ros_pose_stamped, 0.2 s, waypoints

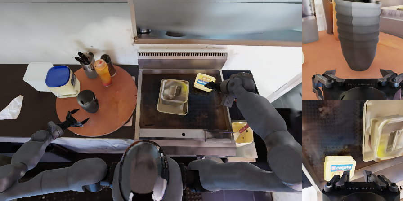R 481 -328 300, 50 19 -85, 16 94 31, 31. L 399 459 62, 72 -58 -39, -63 -78 0, 101. Camera -24 -28 1182, 43 3 -90, 2 -100 -2
right_pose: {position: {x: 0.4809, y: -0.3283, z: 0.3003}, orientation: {x: 0.117, y: 0.954, z: 0.131, w: 0.244}}
right_gripper: {position: 0.0309}
left_pose: {position: {x: 0.3989, y: 0.4592, z: 0.0621}, orientation: {x: 0.785, y: -0.277, z: 0.522, w: 0.185}}
left_gripper: {position: 0.1013}

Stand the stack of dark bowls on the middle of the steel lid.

right_pose: {position: {x: 0.4806, y: -0.3288, z: 0.3002}, orientation: {x: 0.118, y: 0.953, z: 0.131, w: 0.246}}
right_gripper: {position: 0.0320}
left_pose: {position: {x: 0.4480, y: 0.4099, z: 0.0584}, orientation: {x: 0.781, y: -0.281, z: 0.524, w: 0.190}}
left_gripper: {position: 0.0977}
